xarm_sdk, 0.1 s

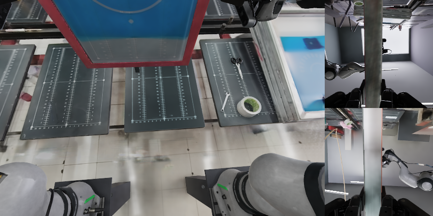R 529 -161 480, -2 100 -1, -100 -2 -5, 28. L 533 282 482, 0 -100 -1, 100 0 5, 28. Camera 82 3 703, 40 -7 -92, -8 -100 4
right.set_servo_cartesian([528.9, -161.0, 480.0, -95.9, 87.2, -5.0])
right.set_gripper_position(269)
left.set_servo_cartesian([532.7, 282.4, 481.8, 97.9, 87.0, 7.7])
left.set_gripper_position(268)

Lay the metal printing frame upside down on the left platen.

right.set_servo_cartesian([533.8, -146.3, 476.8, -269.6, 79.3, -179.7])
right.set_gripper_position(0)
left.set_servo_cartesian([534.5, 301.1, 477.6, -89.5, 79.4, 180.7])
left.set_gripper_position(1)
